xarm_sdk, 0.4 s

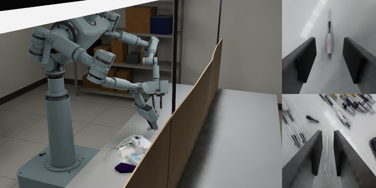R 493 -56 43, 28 38 -88, 82 -57 1, 17. L 427 219 55, 12 -21 -97, -87 -50 0, 42. Camera 1001 -1676 867, -32 88 -34, 94 34 0
right.set_servo_cartesian([493.5, -56.5, 42.6, 179.4, -28.3, 55.5])
right.set_gripper_position(163)
left.set_servo_cartesian([426.7, 218.9, 54.7, -179.9, -14.2, -60.1])
left.set_gripper_position(403)

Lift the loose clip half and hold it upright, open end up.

right.set_servo_cartesian([489.6, -57.6, 25.1, 179.4, -28.3, 55.5])
right.set_gripper_position(150)
left.set_servo_cartesian([426.7, 218.8, 54.7, -179.9, -14.2, -60.1])
left.set_gripper_position(405)
